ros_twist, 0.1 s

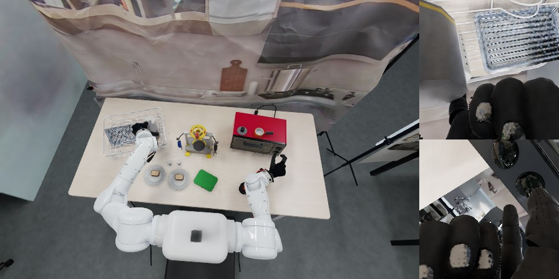R 485 -432 146, 100 3 0, -3 100 0, 22, tips -4 -139 191, 3 -171 186, -4 -127 90, 6 -125 86, 10 -126 69. L 560 368 186, 20 -18 -96, 67 74 0, 74, tips -61 102 189, -44 198 189, -11 134 94, -1 132 79, 10 126 67. Camera -47 -36 1305, 46 2 -89, 7 -100 1

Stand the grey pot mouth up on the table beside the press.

right_twist: {linear: {x: 0.000, y: 0.000, z: 0.000}, angular: {x: 0.00, y: 0.00, z: 0.00}}
right_gripper: {position: 0.024}
right_thumb: {thumb_x: 0.000, thumb_y: 0.000, thumb_z: 0.000}
right_index: {index_x: 0.000, index_y: 0.000, index_z: 0.000}
right_middle: {middle_x: 0.000, middle_y: 0.000, middle_z: 0.000}
right_ring: {ring_x: 0.000, ring_y: 0.000, ring_z: 0.000}
right_little: {little_x: 0.000, little_y: 0.000, little_z: 0.000}
left_twist: {linear: {x: -0.002, y: 0.005, z: 0.001}, angular: {x: 0.00, y: 0.00, z: 0.00}}
left_gripper: {position: 0.032}
left_thumb: {thumb_x: 0.000, thumb_y: 0.000, thumb_z: 0.000}
left_index: {index_x: 0.000, index_y: 0.000, index_z: 0.000}
left_middle: {middle_x: 0.000, middle_y: 0.000, middle_z: 0.000}
left_ring: {ring_x: 0.000, ring_y: 0.000, ring_z: 0.000}
left_little: {little_x: 0.000, little_y: 0.000, little_z: 0.000}
